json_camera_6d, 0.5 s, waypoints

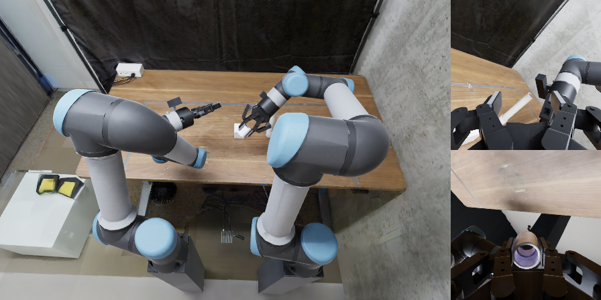R 82 -82 1022, -67 68 30, 74 64 21, 31. L -45 -172 987, 83 -41 38, 45 8 -89, 64. Camera 1016, 0 -55 -84
{"right": {"position": [0.082, -0.082, 1.022], "rotation": [0.052, -0.364, 0.930, 0.744, 0.635, 0.207], "gripper": 0.031}, "left": {"position": [-0.045, -0.172, 0.987], "rotation": [-0.336, -0.910, -0.245, 0.447, 0.075, -0.891], "gripper": 0.064}}

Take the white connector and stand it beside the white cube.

{"right": {"position": [0.047, -0.161, 0.995], "rotation": [-0.248, -0.164, 0.955, 0.504, 0.820, 0.272], "gripper": 0.000}, "left": {"position": [-0.045, -0.172, 0.987], "rotation": [-0.335, -0.910, -0.244, 0.448, 0.074, -0.891], "gripper": 0.064}}
